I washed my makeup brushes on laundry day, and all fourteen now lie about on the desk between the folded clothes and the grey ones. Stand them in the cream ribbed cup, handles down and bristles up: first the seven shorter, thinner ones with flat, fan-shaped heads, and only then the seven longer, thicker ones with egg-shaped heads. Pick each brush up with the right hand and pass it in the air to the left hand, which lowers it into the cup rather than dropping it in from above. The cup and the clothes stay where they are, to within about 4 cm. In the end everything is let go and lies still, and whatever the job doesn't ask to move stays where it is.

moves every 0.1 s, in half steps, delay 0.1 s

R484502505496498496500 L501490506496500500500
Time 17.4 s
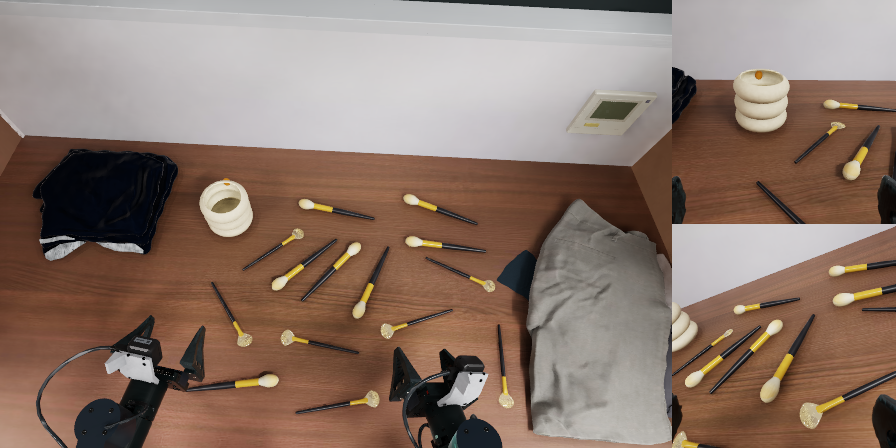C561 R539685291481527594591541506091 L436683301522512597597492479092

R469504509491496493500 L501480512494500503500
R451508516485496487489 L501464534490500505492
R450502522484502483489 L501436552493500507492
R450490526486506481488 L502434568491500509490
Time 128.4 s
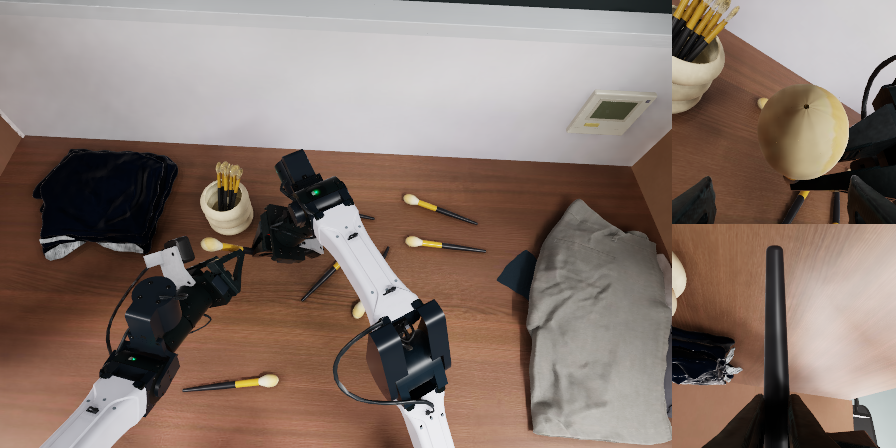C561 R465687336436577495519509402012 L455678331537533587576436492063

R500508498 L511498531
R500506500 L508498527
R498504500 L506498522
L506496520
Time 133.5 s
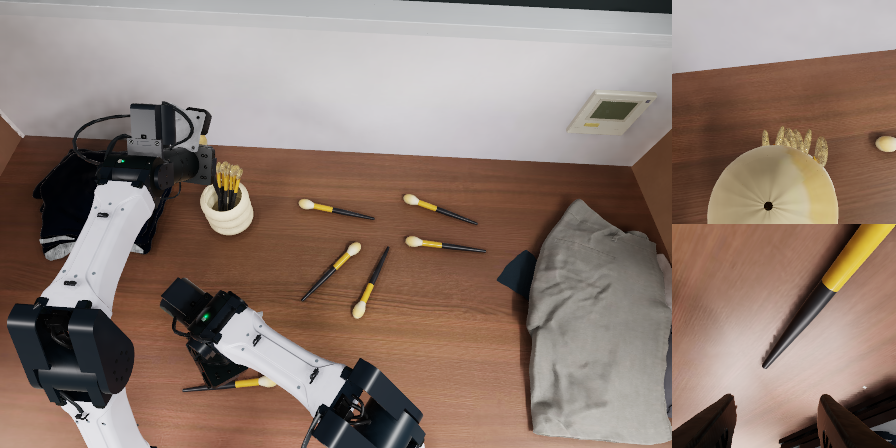C561 R446707284471594483557502418040 L441674380518573566598494479013

R513574485499496484500 L485564485
R515560487499500486500 L483548485
R515550489499500490500 L485538487
R517546486499500490500 L485536487
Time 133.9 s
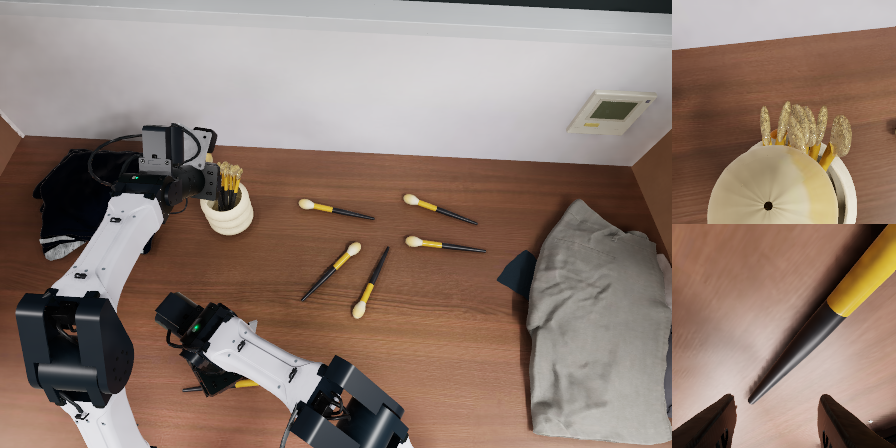C561 R444715282475595482559500419040 L440685379518574565598494479013

R519546486497500490500 L487530487
R521544488497502488500 L485524489
R521538488497502490500 L485520489
R521534488497502490500 L485520489
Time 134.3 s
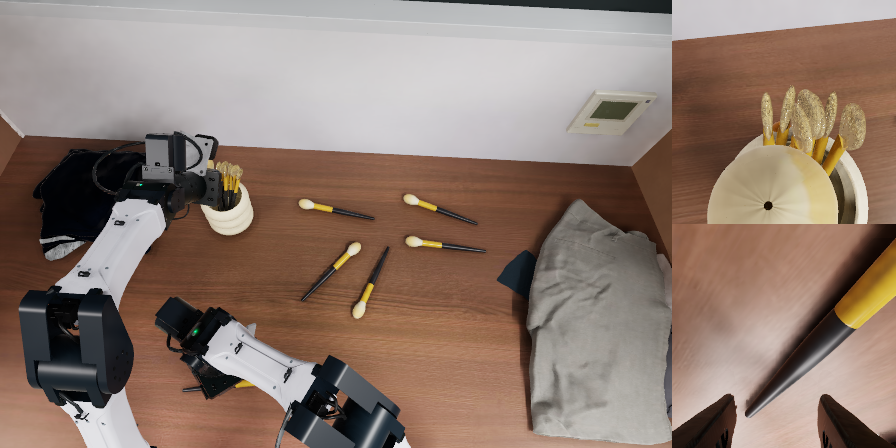C561 R444718282475595482559501420040 L440689379518574565598494479013

R521534488497502490500 L487522489
R519534488497500490500 L487528487
R519536488497500490500 L487528487
R521534490497500490500 L487522489
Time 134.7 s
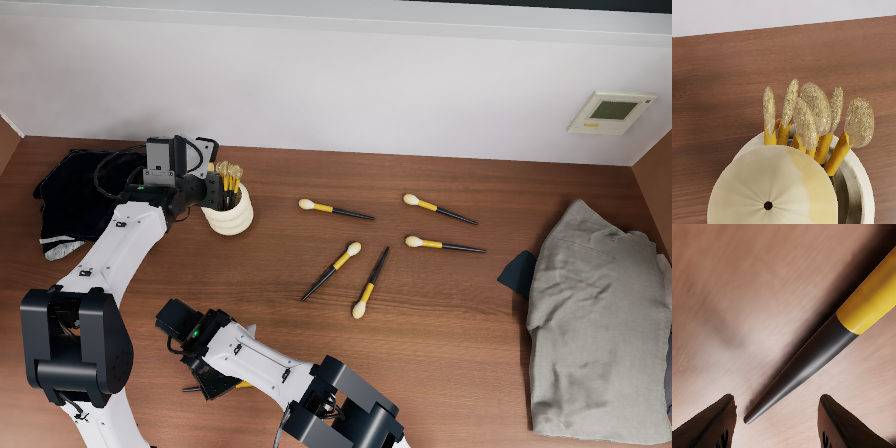C561 R444719281475595482559500419040 L440691379518573566598495479013

R521530490497502490500 L487516489
R521526490497502490500 L487514491
R521526490497500490500 L487514491
R521526490497500490500 L487514491
R521526490497500490500 L487514491
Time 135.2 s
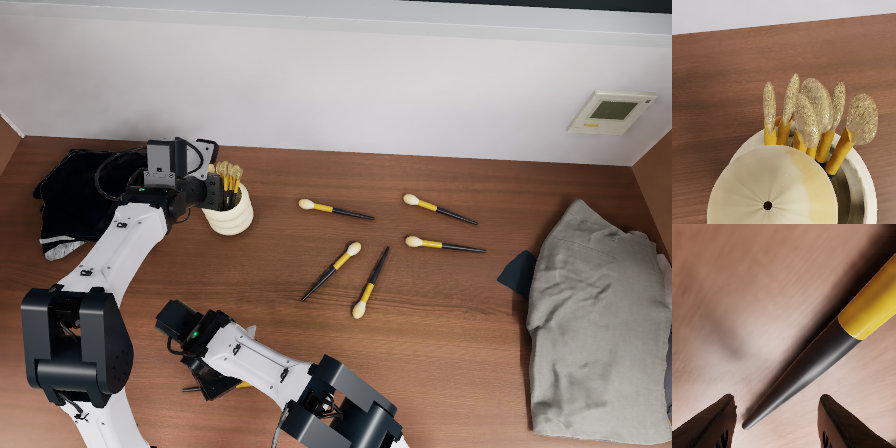C561 R444720281476595482559500419040 L440691378518573565598495479013

R519522492499500492500 L489512491
R512514495 L494504495
R506504499 L498498498
R500500500 L500492500
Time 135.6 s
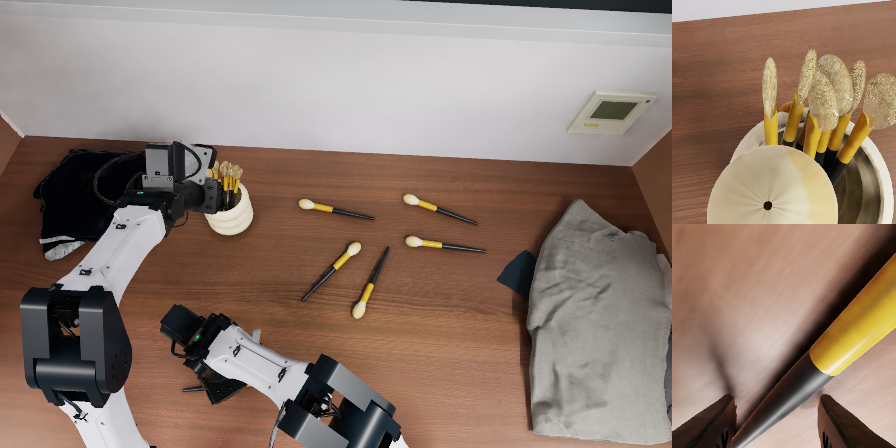C561 R446723280480596481559497419040 L438694377517575564598495479013

L500492500
L500494500
L500494500
L500494500
L500494500
L500494500
L500494500
L500494500
L500494500
R498498500500500500460 L500494500500500500514
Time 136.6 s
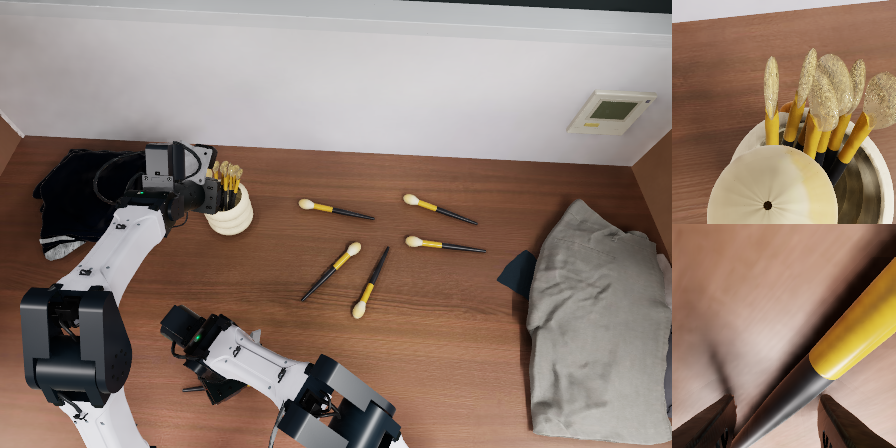C561 R446724280480596482559497419040 L438694377517575564598496479013

R498500500500500500460 L500494500500500500514
R500498502500500502484 L500496500500500500509
R500498502500500500489
R500498500500500500489
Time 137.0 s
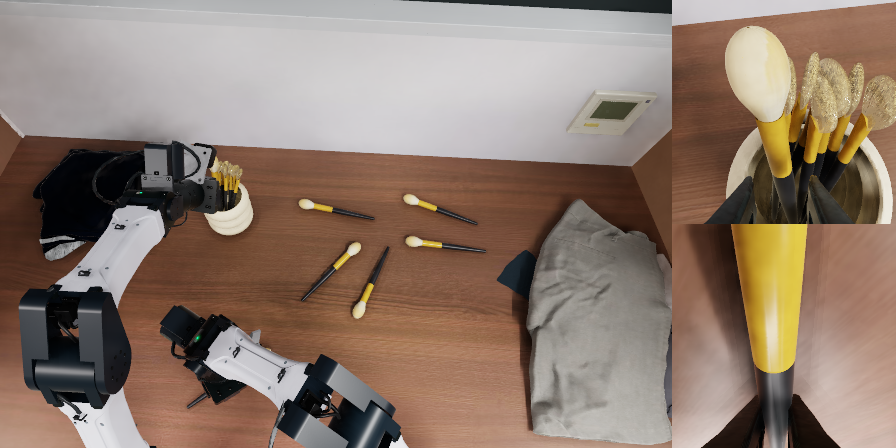C561 R446724280480596482559497419012 L438693377517574565598496479026

R500498502500500500489
R502480502
R504462504
R507442509505488506490
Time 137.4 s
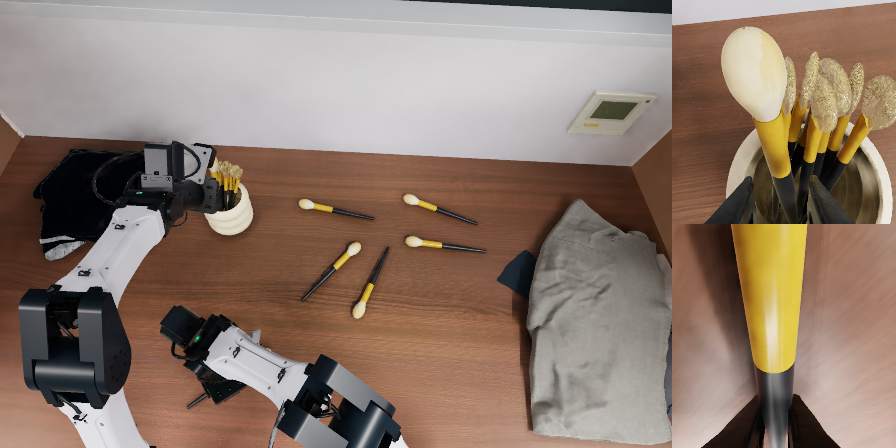C561 R446724280480596482559497419012 L438693377517574565598496479026

R506424518509474513490
R506408526516460521490
R507398534518450527490
R514400541520446526490
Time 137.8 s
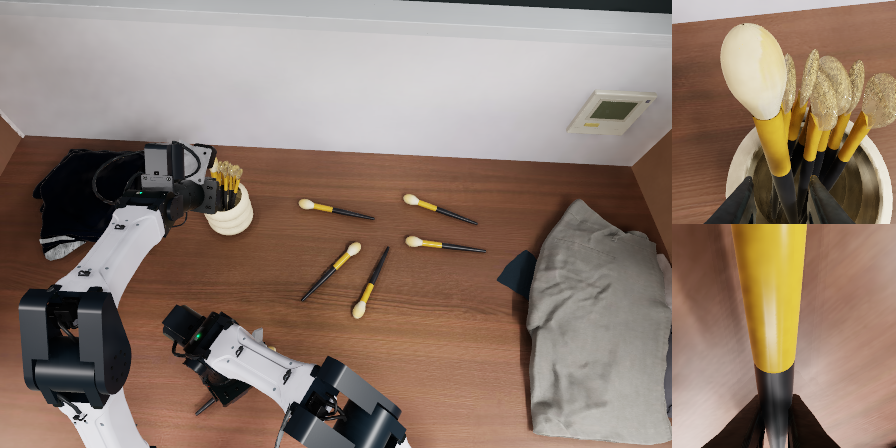C561 R451719278485597479568495427012 L438693377517575564598496479026

R520408540520444526490
R523416538520442526490
R527420536520442526490
R533428535520440522490
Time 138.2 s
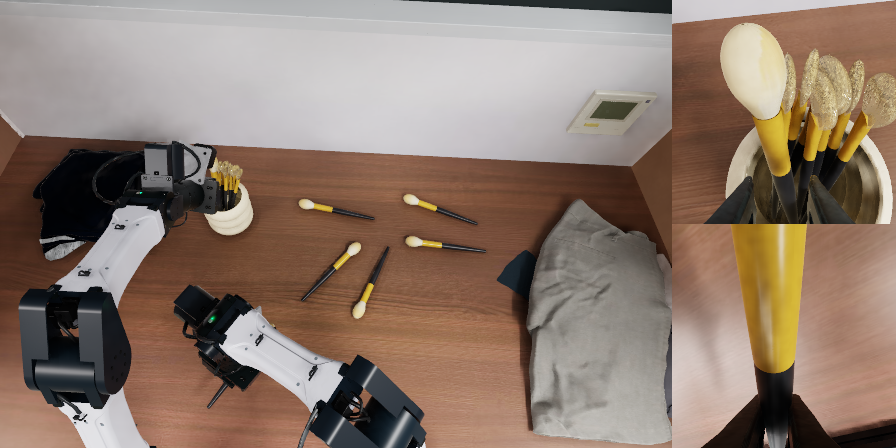C561 R456710283482596481584505446012 L438693377517575564598496479026

R541434531520440520490
R545442530518440521490
R547444530518440521490
R551448528518438519490 L500490496
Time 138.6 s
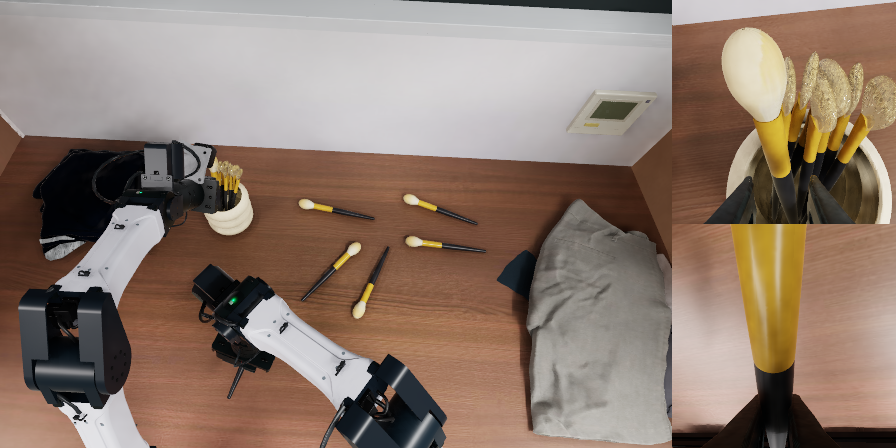C561 R463703289480596483595515471012 L438693377517574565598496479026

R550452526518438519490 L497480490
R550454524518438521490 L494458480502502498500
R550454524518438521490 L494438474504502496500
R550454524520438520490 L495424464507506485500
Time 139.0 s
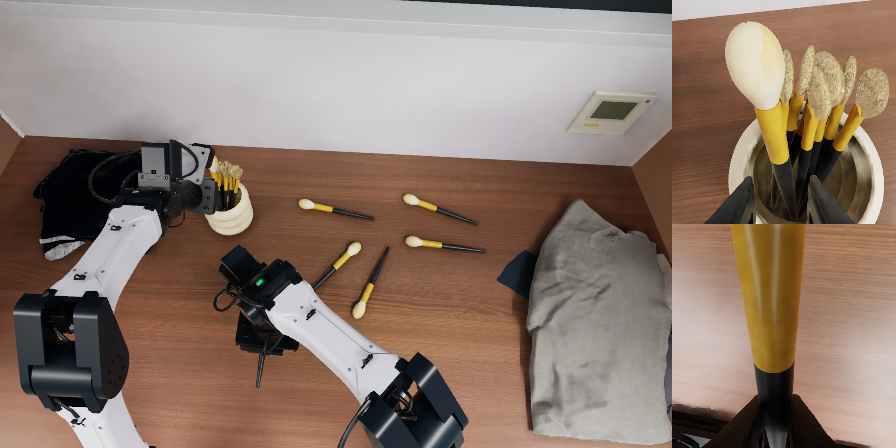C561 R472699293479596484598521499012 L437690375517575563598495479026

R548456524520438520490 L501422460508512475500
R550458524520438518490 L515438444507516467500
R552460524520438518490 L532464431501518464500
R552462524520438518490 L554496423497520462507
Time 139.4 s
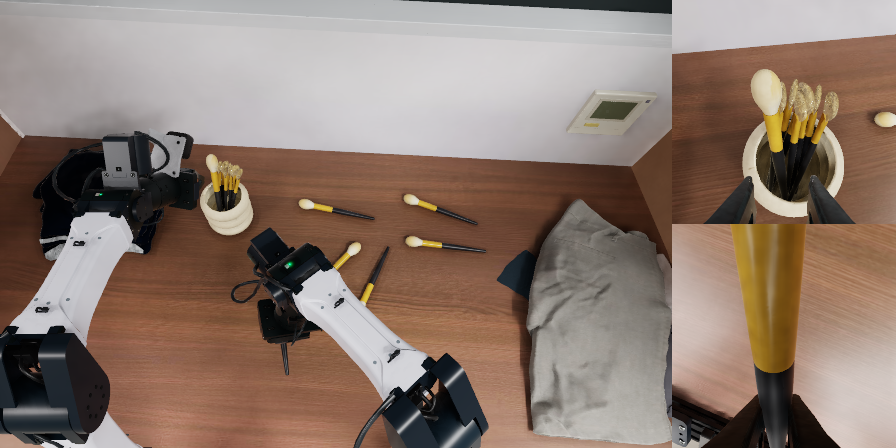C561 R480695298478596485593526526012 L436674369526568568596488475026

R552462524520438520490 L566512424497520460507
R550464524520438520490 L570524424495520460510
R550464522520438520490 L573530421492520459507
R550464522520436520490 L577532421492520459510
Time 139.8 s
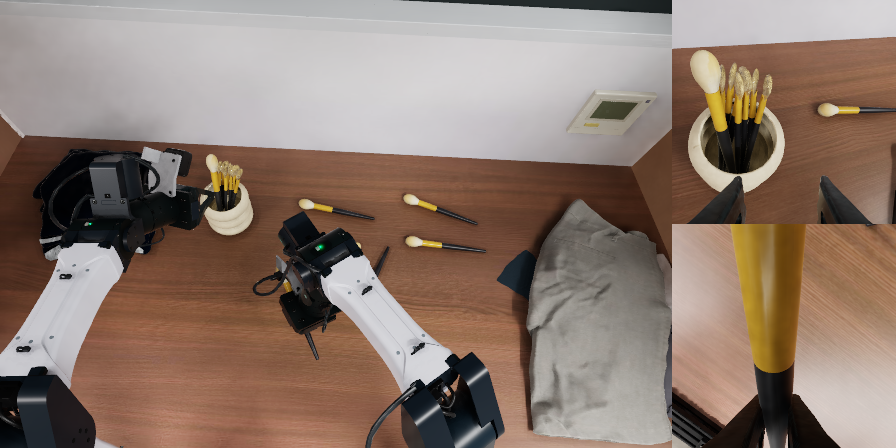C561 R490693303477596485581528552012 L443671358543560568590474466037

R548464524522436520490 L579532419490520459507
R547462528524438522490 L585532416488522459510
R545458530526438522490 L585532416488524459508
R545456530526438522490 L583534416486524459511
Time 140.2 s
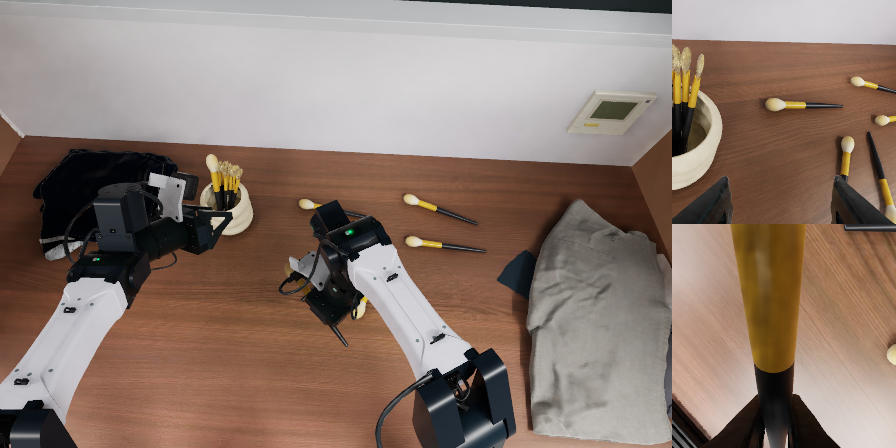C561 R500692306476596483562528573012 L452671348558548566581460458050

R543454534528438524490 L581536415484524459507
R537456535528442522490 L581536411484524459509
R531460531526446520490 L579536411483524461506
R514466523519462516490 L576538409481524462500
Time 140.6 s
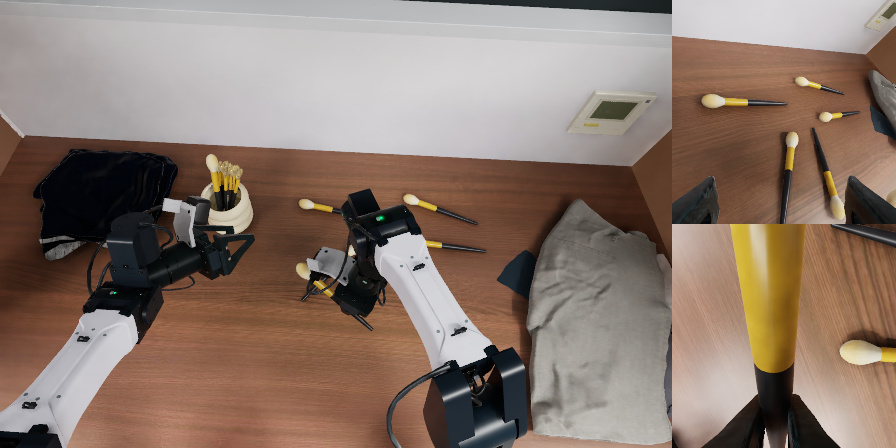C561 R509690310475595484539525588012 L463672338572534560568448448062

R501472516515476515490 L575538411479524464500
R495476510509486513490 L572540409477526464500
R493476509507492511490 L569540412475526466500
R493476509507496511490 L550542431474520476500
